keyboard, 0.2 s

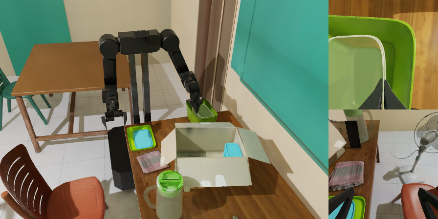R -279 933 1185, 21 39 -89, -97 1 -23, 99. L 216 1000 1431, 17 92 -34, -94 5 -34, 2. Camera 1105, 0 57 83, 100 0 0

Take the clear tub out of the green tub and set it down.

L> d5 r33 s1 i1 q1 j2 x2
